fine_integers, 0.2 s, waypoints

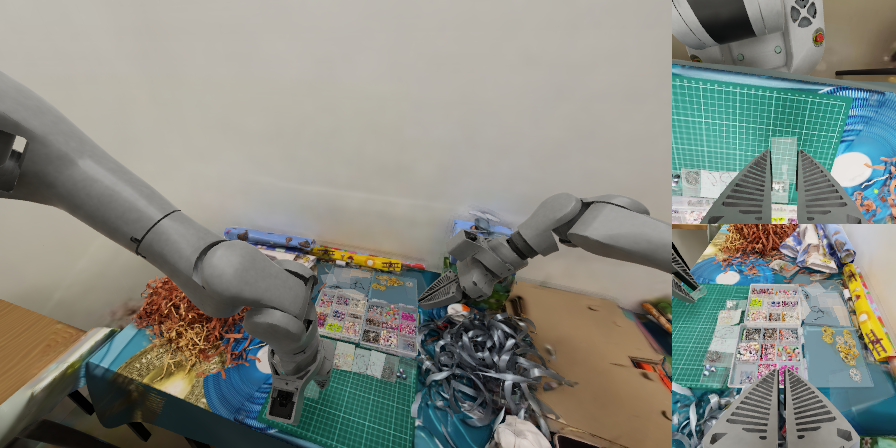R 502 -198 98, 14 57 -81, 97 -24 0, 7. L 341 72 44, 23 -4 -97, 19 98 0, 34. Base. Camera 45 24 622, 84 -1 -54, -1 -100 0
50240,-19793,9826,-21053,-16420,-6897,660,34054,7194,4425,2766,28889,-293,3350,0,0,0

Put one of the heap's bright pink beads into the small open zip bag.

50707,-19620,9388,-21101,-16452,-6765,852,34522,5270,5031,4677,27267,-946,2969,-32,10,-8
